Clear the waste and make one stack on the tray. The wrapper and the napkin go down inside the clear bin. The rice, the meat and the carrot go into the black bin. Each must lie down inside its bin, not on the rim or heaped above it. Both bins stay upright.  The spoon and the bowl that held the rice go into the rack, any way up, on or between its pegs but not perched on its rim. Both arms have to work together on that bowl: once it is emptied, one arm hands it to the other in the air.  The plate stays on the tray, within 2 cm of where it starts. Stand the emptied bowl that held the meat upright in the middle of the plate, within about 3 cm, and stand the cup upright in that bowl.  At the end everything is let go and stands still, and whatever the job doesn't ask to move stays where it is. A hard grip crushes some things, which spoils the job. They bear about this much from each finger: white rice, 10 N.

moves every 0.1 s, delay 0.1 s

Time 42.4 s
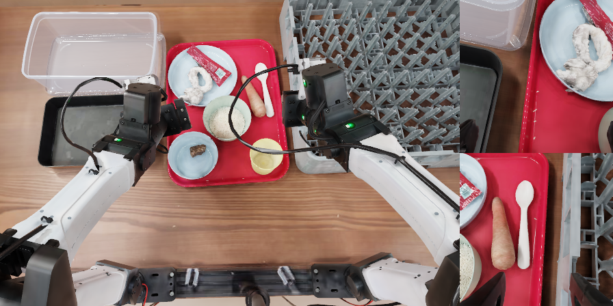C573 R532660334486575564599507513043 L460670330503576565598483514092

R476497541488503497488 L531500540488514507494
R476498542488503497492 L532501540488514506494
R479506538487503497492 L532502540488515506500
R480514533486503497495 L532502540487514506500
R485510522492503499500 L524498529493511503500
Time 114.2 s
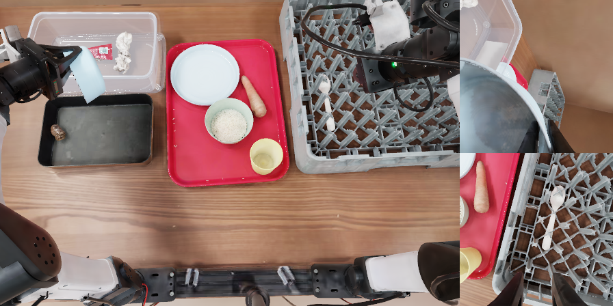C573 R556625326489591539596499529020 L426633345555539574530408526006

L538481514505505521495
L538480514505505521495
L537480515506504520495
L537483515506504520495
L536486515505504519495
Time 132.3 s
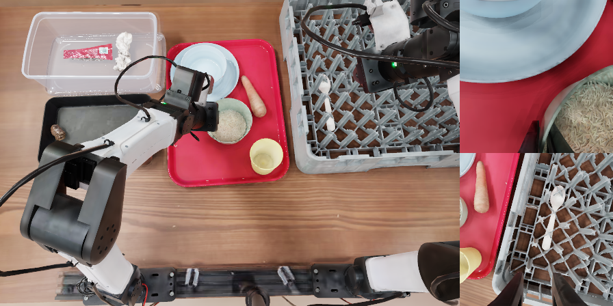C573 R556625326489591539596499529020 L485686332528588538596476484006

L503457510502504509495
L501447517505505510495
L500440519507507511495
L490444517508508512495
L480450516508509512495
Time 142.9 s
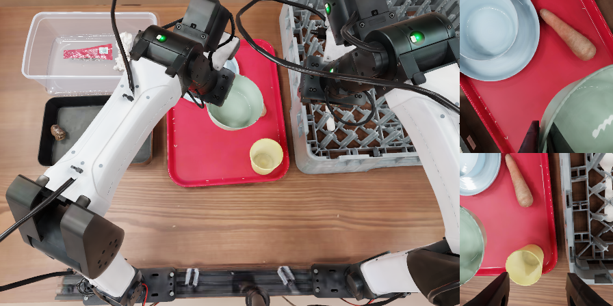C573 R533630319484595528598518493039 L490646330519593532589497455006

R490512495494513502505 L519498499497497487495
R491512496494511501506 L513502500497497489495
R490512496494510501500 L509507497496498490495
R491512497494509500500 L506510494495498492495
R492511497495508500500 L504508495496498493495
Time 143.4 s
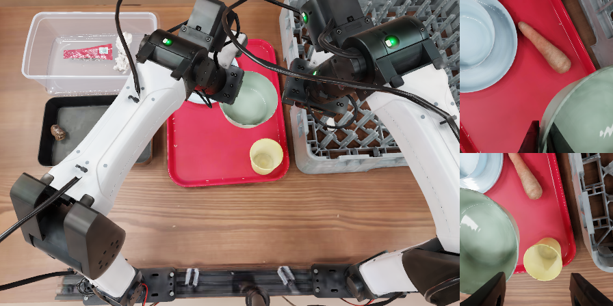C573 R527632317484595525595522480045 L496647330529590532589486457006

R493510497496507500500 L503505496497498493495
R493509497496507500500 L502504496497498492495
R494510498496507500500 L502503495497498492495
R496510499496505500500 L502498495497499494495
R498509500497504499500 L500494496498499495495
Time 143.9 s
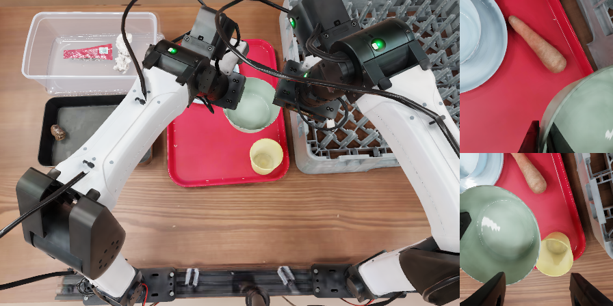C573 R524633315483596523593523472045 L498652330533590530589482458006

R499509500497502499500 L500492497499498495495
R499509500497501498500 L499492498499498495495
R499509500498501498500 L499492497499498495495
R499508500 L499492497499499496495
R500508500 L498492498499499496495
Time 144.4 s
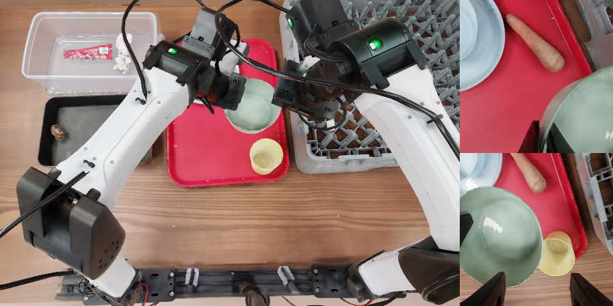C573 R524633315483596523593523471045 L499652329534590529589481458006

R500508500 L499492498499499496495
R500508500 L499492498499498496495
R500508500 L498492498499498496495
R500507500 L498492498499499496495
R500507500 L499492498499499496495
R500507501 L499492498499499496495
R500507501 L498492498499498496495
R500507500 L498492498499499496495
R500507500 L498492498499499496495
R500507501 L498492498499499496495
R500507501 L498492498499498496495
R500507501 L498492498499498496495
R500507501 L498492498500498497495
R500507501 L498492499500498497495
R500507500 L497492499500499497495
R501505500 L497492499500499497495
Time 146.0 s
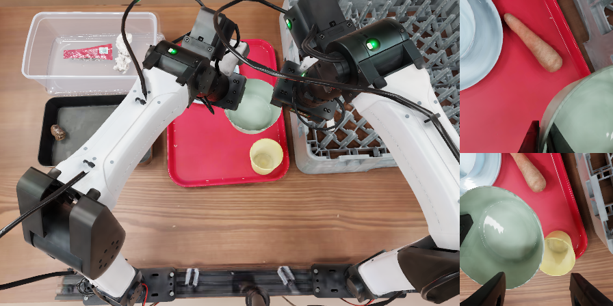C573 R524634315484596522593523470045 L499652329534589529588479458006

R501503501 L497492499500499497495
R501502501 L497493499500499497495
L497493499500498497495
R501502501 L498493498
L499493498
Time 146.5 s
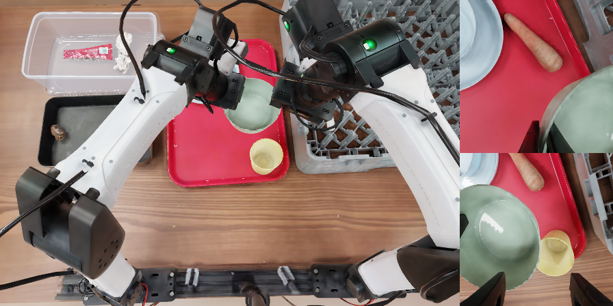C573 R524635315485596522593522470045 L499652329535589528588478459006

L499493498
L499493498
L499493498
L499493498
L499494498
L498497499
hold
L499502500
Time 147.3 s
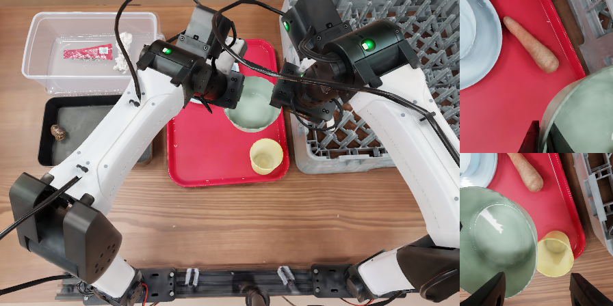C573 R524635315485596522593521470045 L499650329537588530588477459006

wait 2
R497510501
R495521502
R496518499
R496516498
R496513500
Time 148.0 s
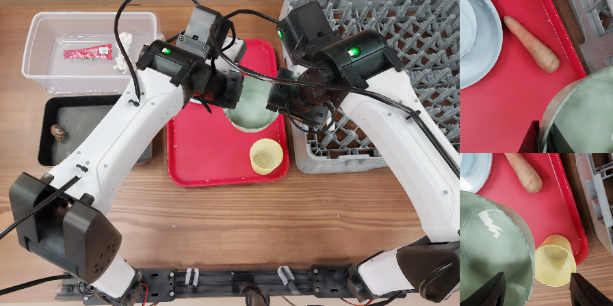C573 R523642316485597521593521469045 L498650329537588529588477459006

R496515500
R497508498
R497506499
R497506500
R498507500
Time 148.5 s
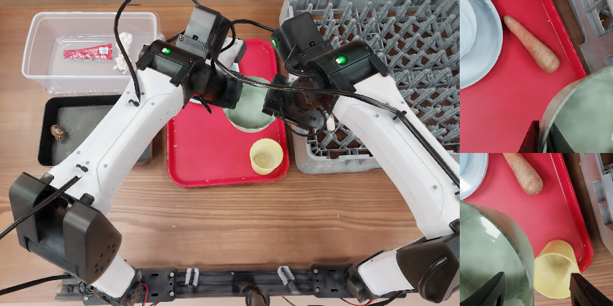C573 R522647317485597521593521469045 L498650329537588529588477459006

R498506499
R497506499
R497506500
R497506500
R498504499
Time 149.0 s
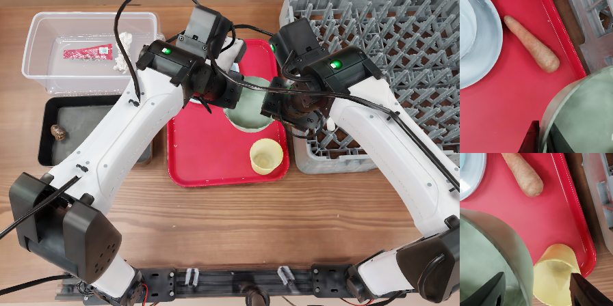C573 R522650318485596522593521469045 L498650329537588529588477459006

R498502498
R498500499
R498500499
R498500499
R498500499
R498500499
R498500499
R498500499
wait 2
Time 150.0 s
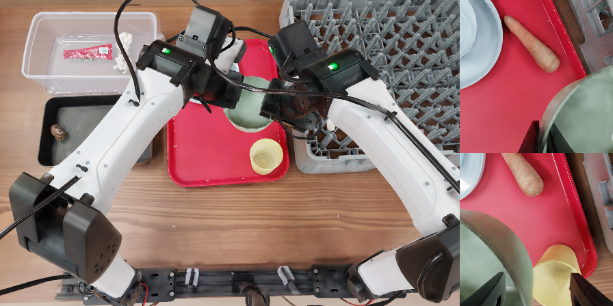C573 R521651318485596522593521469045 L498650329537588529588477459006

hold
hold
R500500500500500500460
R500499500500500500460
R500499500500500500479
R503499498499499499494
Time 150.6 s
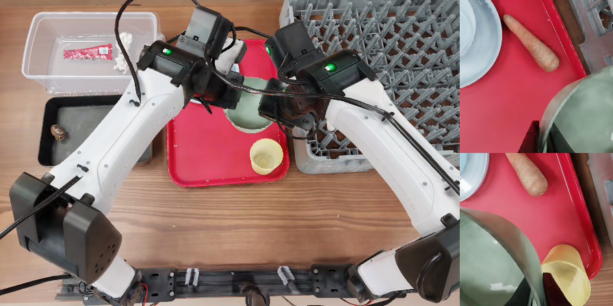C573 R520651318484596522592522468006 L499650329536588529589477460006

R503499498499498499495
R503498498499497500500
R503498498500497500500
R502498498500496499496
R503498498499496499496
R503498498499496499496
R502498498500496500496
R502498498500496500496
R502498497500496499496
R502498497500496499496
R503498498500496499496
R503498498500496499496
R503498498500496499496
R503498498500496499496
R503498498500496499496
R503498498500496499496
R502498498500496500496
R502498498500496500496
R502498498500496500496 L500499500500501500539
